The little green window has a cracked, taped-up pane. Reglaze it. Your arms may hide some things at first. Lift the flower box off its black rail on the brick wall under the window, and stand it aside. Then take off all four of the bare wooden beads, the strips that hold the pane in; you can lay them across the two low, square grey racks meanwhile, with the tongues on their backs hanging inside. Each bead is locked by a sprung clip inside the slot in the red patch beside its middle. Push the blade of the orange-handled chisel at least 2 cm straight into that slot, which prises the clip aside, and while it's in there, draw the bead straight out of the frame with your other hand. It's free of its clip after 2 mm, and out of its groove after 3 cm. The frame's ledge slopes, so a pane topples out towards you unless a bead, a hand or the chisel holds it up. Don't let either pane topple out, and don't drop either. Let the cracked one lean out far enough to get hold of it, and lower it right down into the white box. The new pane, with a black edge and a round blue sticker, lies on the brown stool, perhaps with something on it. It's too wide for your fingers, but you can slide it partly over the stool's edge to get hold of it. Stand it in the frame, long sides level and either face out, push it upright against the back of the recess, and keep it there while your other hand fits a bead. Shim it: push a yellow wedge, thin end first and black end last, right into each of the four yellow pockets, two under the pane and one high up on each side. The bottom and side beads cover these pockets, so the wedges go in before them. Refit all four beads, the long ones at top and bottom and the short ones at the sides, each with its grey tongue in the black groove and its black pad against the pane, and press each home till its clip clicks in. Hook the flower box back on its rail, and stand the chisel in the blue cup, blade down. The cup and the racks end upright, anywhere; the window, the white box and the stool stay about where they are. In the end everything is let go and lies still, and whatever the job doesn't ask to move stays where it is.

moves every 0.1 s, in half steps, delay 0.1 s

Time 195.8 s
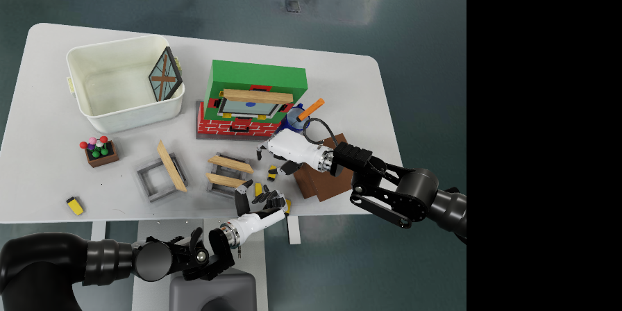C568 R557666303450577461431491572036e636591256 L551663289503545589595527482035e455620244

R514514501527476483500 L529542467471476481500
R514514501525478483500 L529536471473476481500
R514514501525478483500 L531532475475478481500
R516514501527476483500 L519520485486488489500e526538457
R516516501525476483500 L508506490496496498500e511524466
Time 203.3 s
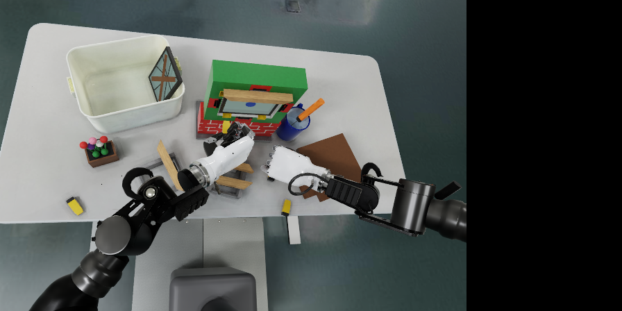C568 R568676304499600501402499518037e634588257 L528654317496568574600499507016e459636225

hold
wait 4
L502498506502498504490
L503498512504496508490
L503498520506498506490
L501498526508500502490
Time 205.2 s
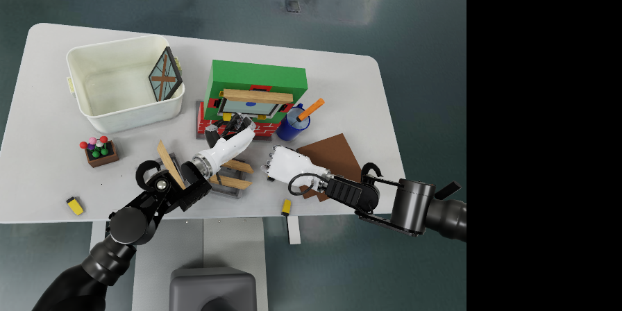C568 R568676304499600501402499518037e634588257 L528654326492555583600503508016e462636229

L500500502
hold
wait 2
L500498500500500500519
L500498500500500500519
L500498500500500500511
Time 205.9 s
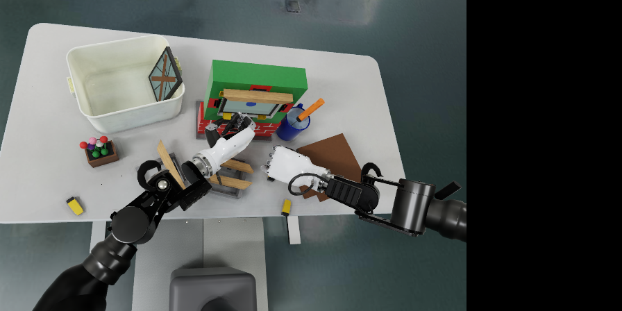C568 R568676304499600501402499518037e634588257 L528654327492554584600503508020e462636229

hold
hold
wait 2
L500498490502498500500
L501496482
L501500480504500500500
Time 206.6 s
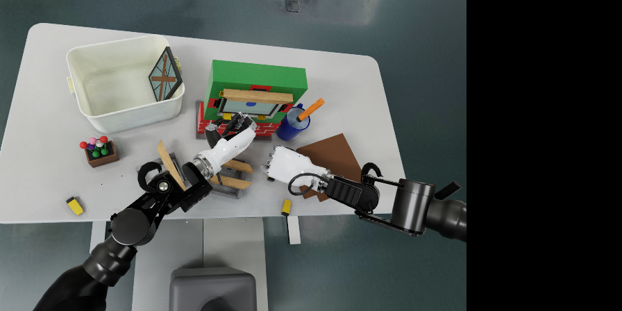C568 R568676304499600501402499518037e634588257 L529653326491553585600503509026e462636228

L499502484
L498504490
L498506494504498500500e488494499
L498510496506498500500e488496497
L492512500508498502500
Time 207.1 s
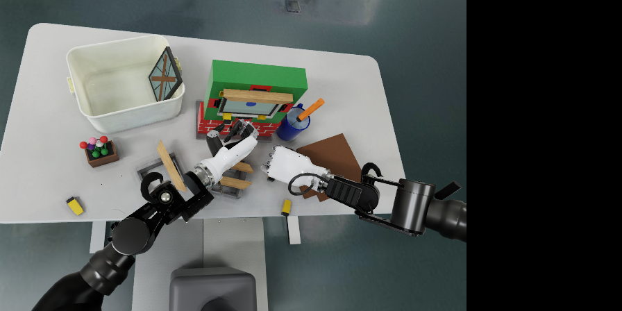C568 R568676304499600501402499518037e634588257 L529653323491550586600502509026e460637226

L496514498508498502500
L496516496506498500500
L498510496
L500506498
hold
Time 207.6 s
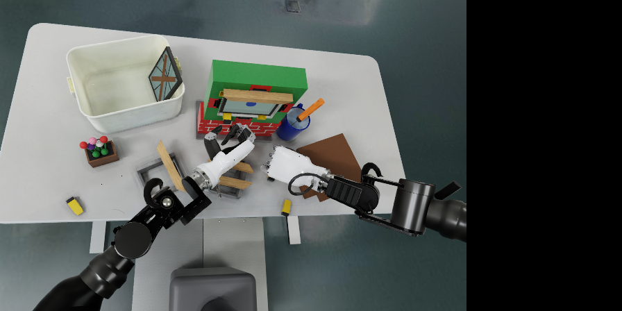C568 R568676304499600501402499518037e634588257 L528655322490545589599502510026e460637224

hold
hold
L500502500500500500471
L500502500500500500471
L500502500500500500494
hold
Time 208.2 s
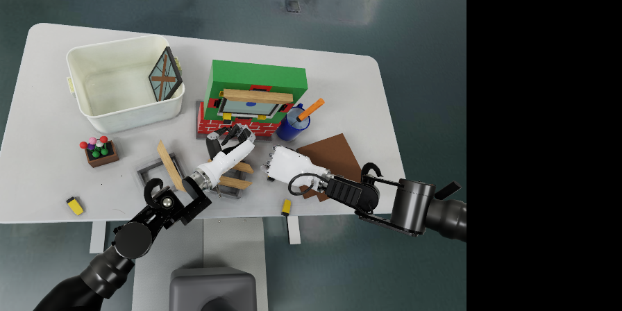C568 R568676304499600501402499518037e634588257 L529656322490545589599502510000e460637225

L499498512
L499498520
L499494518
L499496516
L499496516e495488520
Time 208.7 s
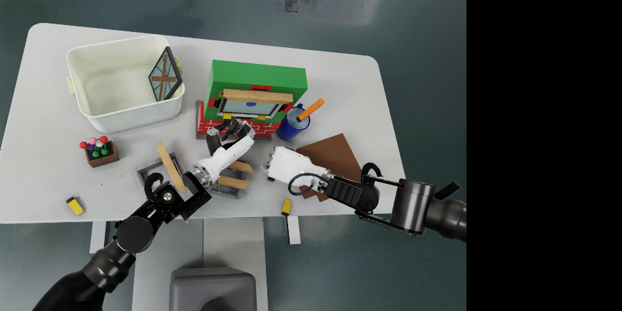C568 R568676304499600501402499518037e634588257 L528656325490545589599502510000e461636227

L499496514e493488520
L495494516
L495496512
L498498510
L499498512
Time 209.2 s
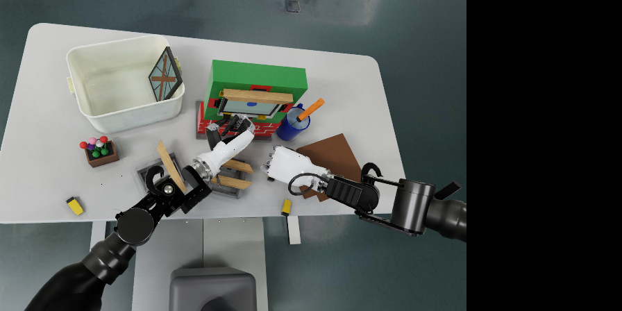C568 R568676304499600501402499518037e634588257 L528655328490545589599502510000e460635230

L500496510
L500496504
hold
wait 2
R500512500
R500520500
